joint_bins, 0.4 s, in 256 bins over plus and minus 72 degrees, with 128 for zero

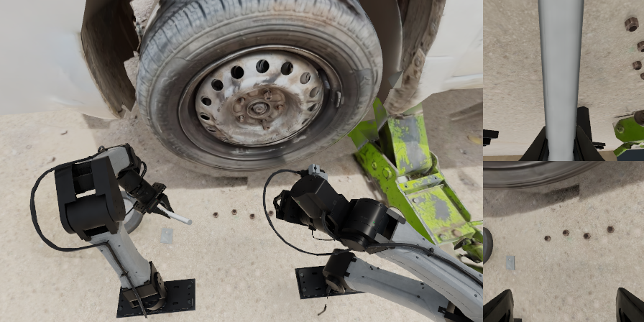R joints 50 41 49 -60 14 59, 160 -123 354, 57 30 -77, -11 -89 -43, 70. L joints 11 111 66 -73 25 -36, 233 224 190, -34 -49 -80, 80 -60 2, 16. Camera -103 7 993, 53 -3 -85, -9 -100 -2

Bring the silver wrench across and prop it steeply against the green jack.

164 135 117 136 154 168 152 99 115 107 163 161 79 0
